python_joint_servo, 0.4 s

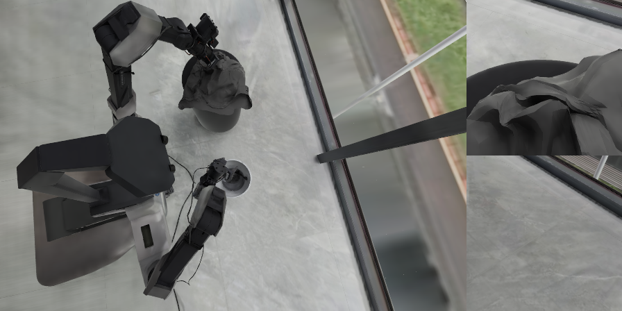R joints 48 135 -54 -61 -28 -18, 344 7 358, 64 30 -70, 58 -79 19, 79. L joints 20 92 -72 13 -6 -6, 421 449 539, 45 18 -88, 33 -94 -2, 0. Camera 331 -94 1205, 5 16 -99, 95 -31 0
right.servo_j([0.833, 2.355, -0.937, -1.067, -0.485, -0.322])
right.gripper.move(0.079)
left.servo_j([0.347, 1.602, -1.248, 0.227, -0.097, -0.107])
left.gripper.move(0.000)

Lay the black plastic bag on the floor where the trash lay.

right.servo_j([0.846, 2.363, -0.992, -1.100, -0.361, -0.610])
right.gripper.move(0.080)
left.servo_j([0.202, 1.556, -1.181, 0.216, 0.000, -0.181])
